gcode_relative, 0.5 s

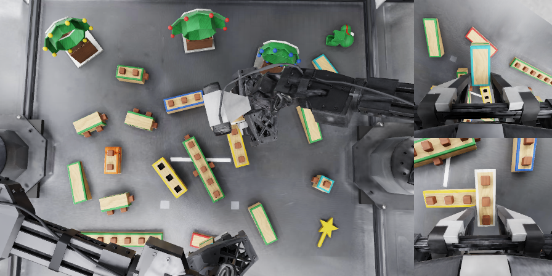R 103 -84 67, -7 25 -96, 96 28 0, 31. L -171 -23 147, 0 1 -100, -47 88 0, 31. Camera -7 -11 712, 9 -1 -100, 2 -100 1

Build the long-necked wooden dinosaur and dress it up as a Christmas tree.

T1 G91 G1 X0.3 Y0.5 Z-21.8 A0.0 B0.0 C0.0 S0.0
T2 G91 G1 X0.0 Y0.0 Z0.0 A0.0 B0.0 C0.0 S0.0
